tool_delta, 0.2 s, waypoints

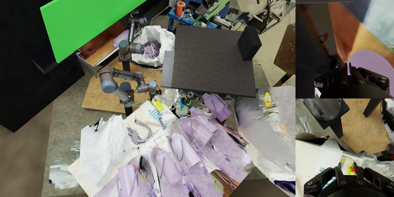R 69 2129 1086, 1 100 0, 55 0 84, 47. L -282 2355 2294, -89 36 -27, 44 83 -33, 8. Camera 2481, 1 89 46, 100 -1 0

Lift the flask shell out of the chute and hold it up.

R500500500500500500468 L500500500500500500492
